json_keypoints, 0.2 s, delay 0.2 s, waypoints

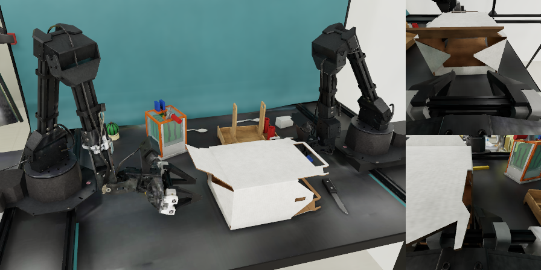R -17 -98 47, 1 99 -15, 100 -1 0, 2. L -138 127 85, -1 -97 -25, -100 0 1, 60. Camera -811 277 627, 84 -21 -49, -24 -97 0
{"right": {"points": [-18.2, -216.4, 65.6, -28.4, -97.7, 47.5, -6.0, -97.9, 47.4]}, "left": {"points": [-137.6, 243.2, 114.6, -178.5, 127.0, 85.5, -98.1, 126.7, 84.8]}}

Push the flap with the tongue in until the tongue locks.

{"right": {"points": [-18.0, -215.2, 63.5, -26.8, -96.5, 45.1, -6.8, -96.7, 45.2]}, "left": {"points": [-122.4, 292.2, 147.8, -161.9, 175.5, 118.6, -80.9, 176.3, 118.2]}}
